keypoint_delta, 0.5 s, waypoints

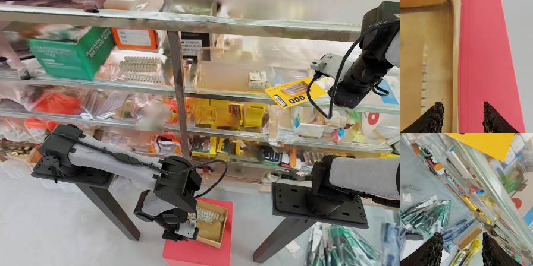R 366 397 429, 24 89 39, 67 -45 59, 35. L -52 919 228, 50 85 -17, -30 -1 -95, 35. Camera 1243, 0 78 62, 100 0 0

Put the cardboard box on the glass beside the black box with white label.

R500500500503498503497502497 L511525499505497499505496508
